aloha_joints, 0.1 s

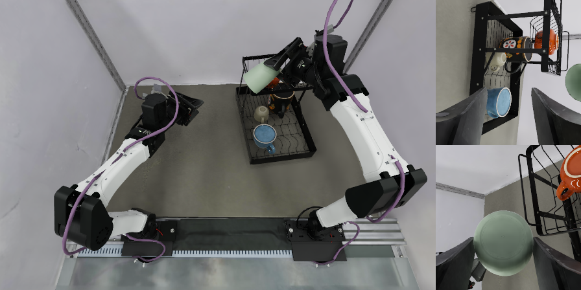R joints 14 89 98 -29 -9 50, 439 -140 381, 86 39 -34, 0 -65 -76, 60. L joints -19 75 56 1 6 -67, 387 121 262, 85 -41 -32, 12 -45 89, 48. Camera -111 21 859, 49 3 -87, 0 -100 -3
[-0.332, 1.301, 0.971, 0.012, 0.108, -1.163, 0.56, 0.252, 1.549, 1.711, -0.503, -0.163, 0.866, 0.70]

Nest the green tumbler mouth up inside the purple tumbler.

[-0.372, 1.190, 0.845, 0.177, 0.180, -1.324, 0.57, 0.299, 1.436, 1.511, -0.347, -0.195, 1.063, 0.54]
